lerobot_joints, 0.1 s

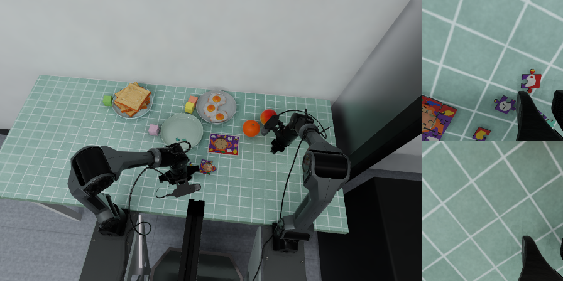R joints -1 105 -62 9 46 -60, 343 -279 38, 9 12 -99, 81 -59 0, 29. L joints -54 96 -49 1 48 103, 157 89 36, 0 0 -100, -38 92 0, 24. Camera -153 -37 979, 46 3 -89, 9 -100 2
{"right_j1.pos": -0.7, "right_j2.pos": 105.5, "right_j3.pos": -61.7, "right_j4.pos": 8.5, "right_j5.pos": 46.3, "right_j6.pos": -60.2, "right_grip.pos": 29, "left_j1.pos": -53.6, "left_j2.pos": 95.7, "left_j3.pos": -48.5, "left_j4.pos": 1.2, "left_j5.pos": 47.7, "left_j6.pos": 103.3, "left_grip.pos": 24}

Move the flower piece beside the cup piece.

{"right_j1.pos": -0.7, "right_j2.pos": 105.5, "right_j3.pos": -61.7, "right_j4.pos": 8.5, "right_j5.pos": 46.3, "right_j6.pos": -60.2, "right_grip.pos": 30, "left_j1.pos": -53.6, "left_j2.pos": 95.3, "left_j3.pos": -49.0, "left_j4.pos": 1.1, "left_j5.pos": 48.4, "left_j6.pos": 103.5, "left_grip.pos": 24}
